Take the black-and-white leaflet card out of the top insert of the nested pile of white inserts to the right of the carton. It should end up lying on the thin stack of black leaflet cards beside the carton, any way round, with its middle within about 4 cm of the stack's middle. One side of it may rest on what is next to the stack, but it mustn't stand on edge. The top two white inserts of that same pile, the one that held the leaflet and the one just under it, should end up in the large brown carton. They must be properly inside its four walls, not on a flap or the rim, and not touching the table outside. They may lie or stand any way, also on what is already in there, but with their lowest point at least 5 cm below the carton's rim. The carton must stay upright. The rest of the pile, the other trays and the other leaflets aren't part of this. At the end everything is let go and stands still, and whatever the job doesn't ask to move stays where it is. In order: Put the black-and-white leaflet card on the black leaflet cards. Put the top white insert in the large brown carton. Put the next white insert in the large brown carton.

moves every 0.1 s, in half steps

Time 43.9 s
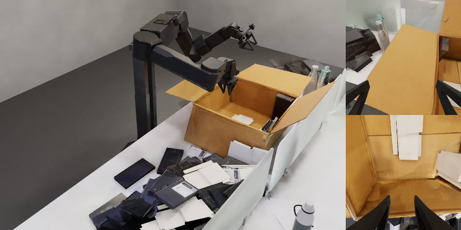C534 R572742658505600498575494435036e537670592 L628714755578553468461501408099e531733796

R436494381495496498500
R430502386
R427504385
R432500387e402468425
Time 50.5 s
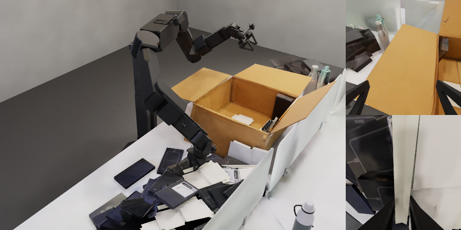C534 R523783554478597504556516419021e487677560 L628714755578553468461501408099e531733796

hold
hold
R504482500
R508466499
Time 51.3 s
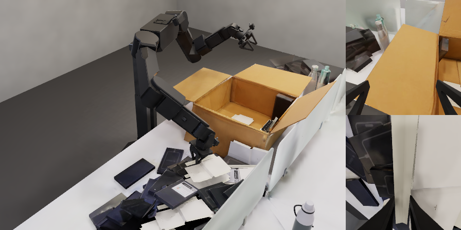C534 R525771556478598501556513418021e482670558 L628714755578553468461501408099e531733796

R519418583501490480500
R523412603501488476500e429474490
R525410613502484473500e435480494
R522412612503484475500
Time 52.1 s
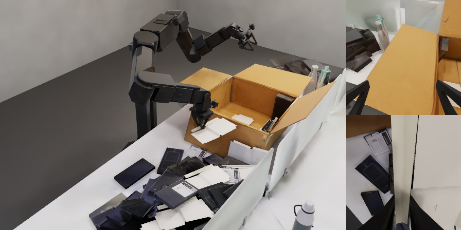C534 R534746591501600494564495423021e474664557 L628714755578553468461501408099e531733796

R559462623503486492500
R563470621503486492500
R560478618503488497500
R559484616503490497500
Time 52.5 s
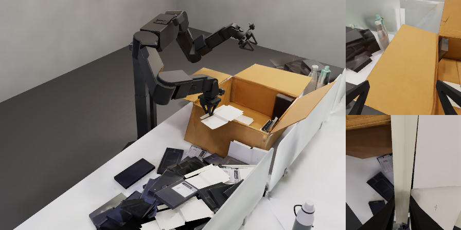C534 R546742613504600494567493426021e494667562 L628714755578553468461501408099e531733796

R561486617503490497500
R556488615504490498500
R557492613504490498500e617492569
R561494607502494499500e612482577
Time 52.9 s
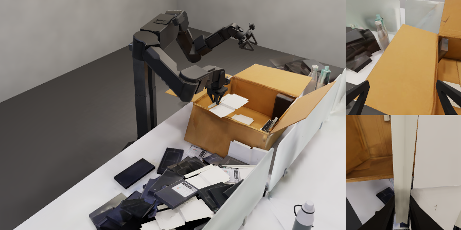C534 R557741636504600497571495430021e517669574 L628714755578553468461501408099e531733796

R568490595496494500500
R568488597499496498500
R569490599501496497500
R568488602e579476597
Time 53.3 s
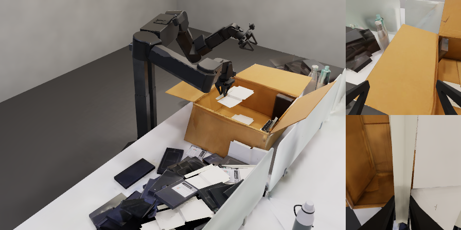C534 R569741657503600497574496433021e536668591 L628714755578553468461501408099e531733796

R567492600501498497500e573468604
R570492586495496493500
R559516571498500496500
R549536560500500500500
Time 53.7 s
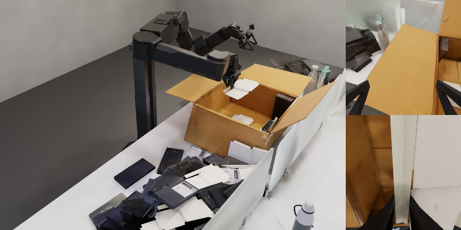C534 R580742675506600497577493436021e548667610 L628714755578553468461501408099e531733796

R531568539e526526563
R520588527e520540554
R508606503
R504618498
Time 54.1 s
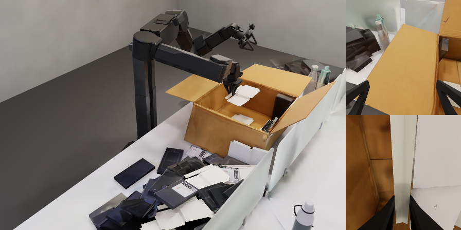C534 R584760681506600497577494436021e551676620 L628714755578553468461501408099e531733796

R499626492
R501622493
R502614495e484594524
R501610493e479596522
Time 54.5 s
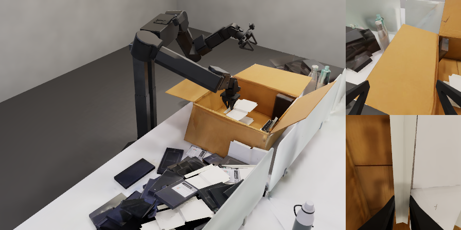C534 R583784680506600496578493438021e550692625 L628714755578553468461501408099e531733796

R497596499502506504500
R510572498
R512548497
R510542492e485540511
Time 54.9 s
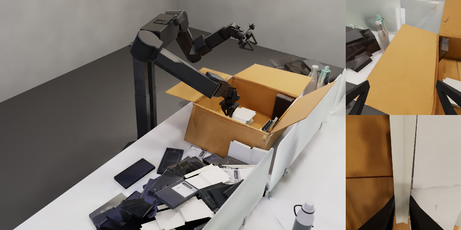C534 R584797681506600496578492437021e547702630 L628714755578553468461501408099e531733796

R499540492e483542505
R496534502504508505500
R506512500
R512498502
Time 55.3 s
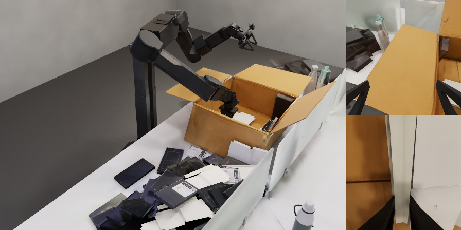C534 R583803680505600495577493436021e545708632 L628714755578553468461501408099e531733796

R506496504
R504496505
R503498503
R503498501
hold
R503498503
R503498503
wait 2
R501498502
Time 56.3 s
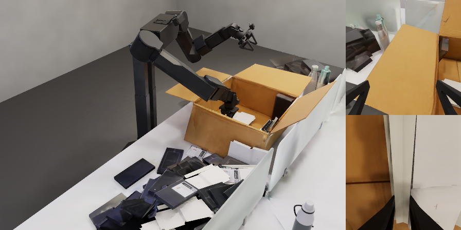C534 R584803680505600495576493436021e545708632 L628714755578553468461501408099e531733796

R501498502502500499518
R501498502502500499518
R500500500500500500512
hold
